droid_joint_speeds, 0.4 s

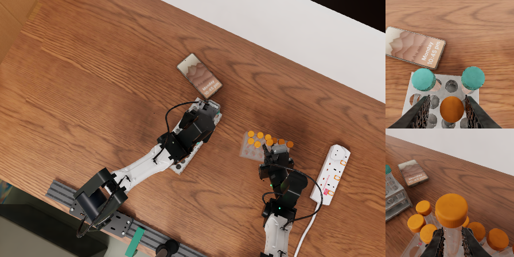R joints 2 95 42 27 -33 -15, 427 -141 147, 73 57 -38, 61 -79 0, 15. L joints -28 101 64 -9 -15 -15, 438 80 136, 72 -5 -69, -9 -100 -2, 32. Camera 159 -11 1470, 16 8 -98, 44 -90 0

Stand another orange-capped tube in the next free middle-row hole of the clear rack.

[0.00, 0.07, 0.00, 0.04, 0.00, 0.00, 0.89, 0.00, -0.01, -0.01, 0.01, -0.01, 0.00, 0.63]
